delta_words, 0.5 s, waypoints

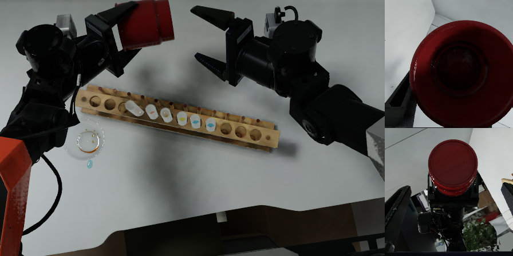R 13 688 270, -80 31 51, 8 90 -42, 94. L -94 706 295, 68 27 68, -6 -90 43, 78. Camera 935, 0 99 17, 100 0 0

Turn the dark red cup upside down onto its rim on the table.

R left 29 down 7 away 18 tipaway 0 open 1 L up 2 tipaway 0 close 15
